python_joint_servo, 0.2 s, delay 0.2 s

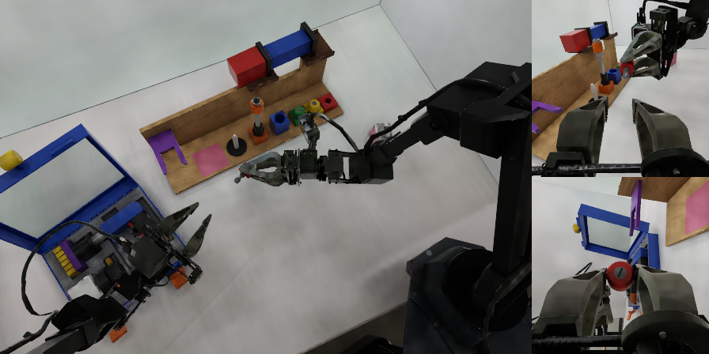R joints 5 33 44 -52 -77 90, 389 -76 139, 54 83 -11, 5 -17 -98, 27. L joints -11 31 45 59 -75 -5, 355 43 147, 38 -91 -14, -92 -36 -13, 26. Camera 153 15 763, 31 -17 -94, -51 -86 -1
right.servo_j([0.089, 0.584, 0.775, -0.909, -1.335, 1.571])
right.gripper.move(0.027)
left.servo_j([-0.189, 0.548, 0.789, 1.038, -1.317, -0.092])
left.gripper.move(0.026)

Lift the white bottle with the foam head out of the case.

right.servo_j([0.004, 0.556, 0.784, -0.987, -1.283, 1.531])
right.gripper.move(0.000)
left.servo_j([-0.187, 0.487, 0.845, 0.988, -1.241, -0.028])
left.gripper.move(0.066)
